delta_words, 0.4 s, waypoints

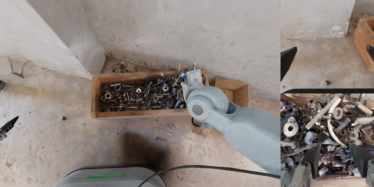R 222 597 189, 17 89 41, 95 -25 16, 47. L -485 471 59, 19 56 81, 97 0 -23, 101. Camera 868, 0 96 27, 100 0 0

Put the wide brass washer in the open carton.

R left 90 down 25 away 10 tipaway 1 ccw 9 tipright 3 open 1
